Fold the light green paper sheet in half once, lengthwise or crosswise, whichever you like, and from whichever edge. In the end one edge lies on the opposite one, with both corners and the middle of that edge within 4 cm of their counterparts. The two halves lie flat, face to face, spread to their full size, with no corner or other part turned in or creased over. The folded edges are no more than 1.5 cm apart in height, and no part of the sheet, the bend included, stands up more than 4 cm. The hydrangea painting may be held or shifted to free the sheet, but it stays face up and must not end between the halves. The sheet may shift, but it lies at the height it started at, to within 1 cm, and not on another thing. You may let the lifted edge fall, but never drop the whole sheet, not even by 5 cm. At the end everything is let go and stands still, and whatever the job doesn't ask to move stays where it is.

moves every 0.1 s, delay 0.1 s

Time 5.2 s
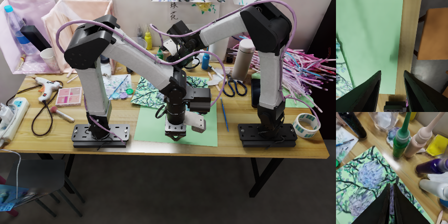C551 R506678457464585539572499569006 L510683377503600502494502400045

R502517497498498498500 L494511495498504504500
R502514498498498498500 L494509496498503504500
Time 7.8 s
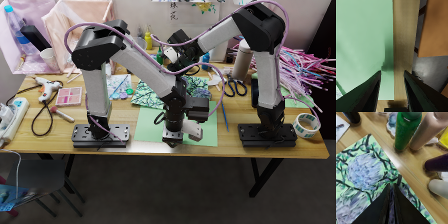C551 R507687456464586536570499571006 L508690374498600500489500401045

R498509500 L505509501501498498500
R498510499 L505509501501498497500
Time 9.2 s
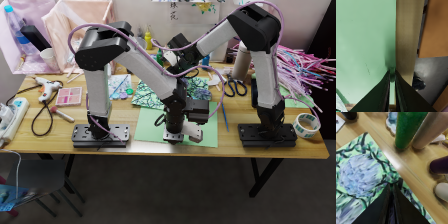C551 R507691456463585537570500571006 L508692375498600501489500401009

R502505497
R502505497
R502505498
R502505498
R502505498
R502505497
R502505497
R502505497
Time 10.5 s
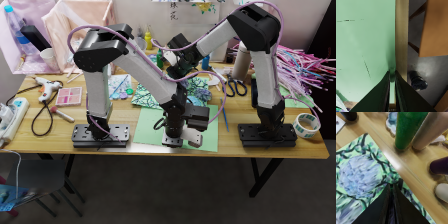C551 R506691457463585537570500571006 L507692369498600504485503401008

R503505497 L501487462497494498492
R503504496 L505487467497494497492
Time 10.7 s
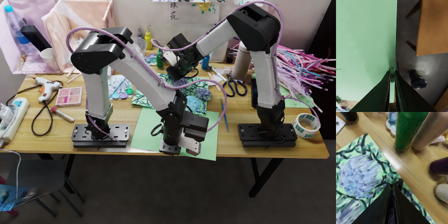C551 R506691457463585538570500571006 L505691363497600504484503401008

R503504496 L505489478497494498492
R503505496 L504491481497494498493
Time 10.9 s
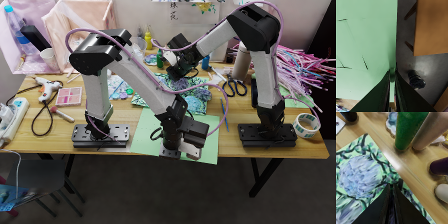C551 R506691457462585538571500571006 L505690358497600503484503401008

R503505496 L504491483497494498492
R503504496 L503491482498496498492
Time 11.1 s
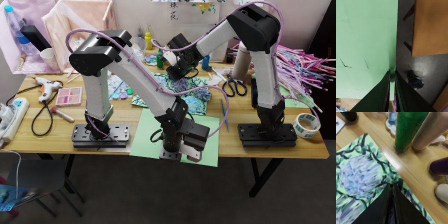C551 R506691457463585538571500571006 L506690356498600502486502401008

R503504496 L502491486499496498492
R503504496 L502492489499496499492
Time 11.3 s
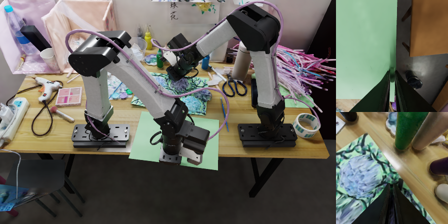C551 R506691457463585538571500571006 L506689353498600501486501401008

R503504496 L501492491500496499492
R503504496 L501492491500497499492
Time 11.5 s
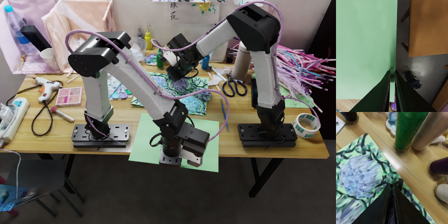C551 R506691457463585538571500571006 L506689351499600500487500401008

R503504496 L500492491
R503504496 L500493494
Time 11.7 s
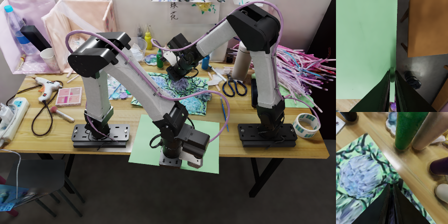C551 R506691457463585538571500571006 L506689350499600500487500401008

R503504496 L501493497500497500492
R503504496 L501494500500497500492
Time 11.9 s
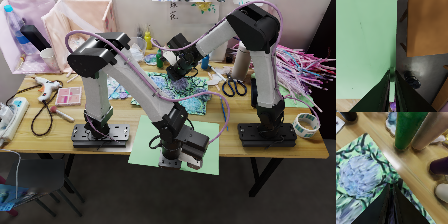C551 R506691457463585538571500571006 L506689349499600500487500401008

R503504496 L501494500
R503504496 L501494501
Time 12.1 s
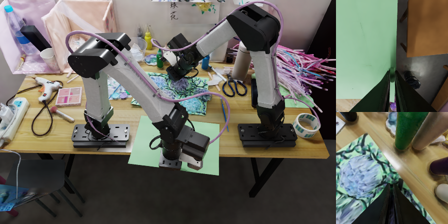C551 R506691457463585538571500571006 L506689349499600500487500401008

R503504496 L501494500
R503504496 L501494501
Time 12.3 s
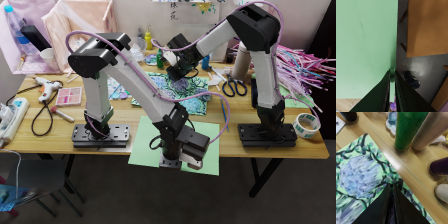C551 R506691457463585538571500571006 L506688349499600500487500401008

R503504496 L501495500
R503504496 L501497501
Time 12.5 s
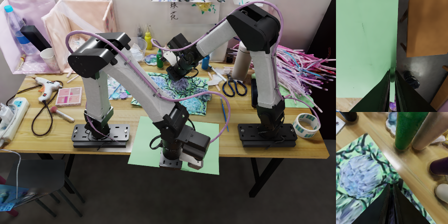C551 R506691457463585538571500571006 L506688349498600500488500401008

R503504496 L501497500
R503504496 L501497500
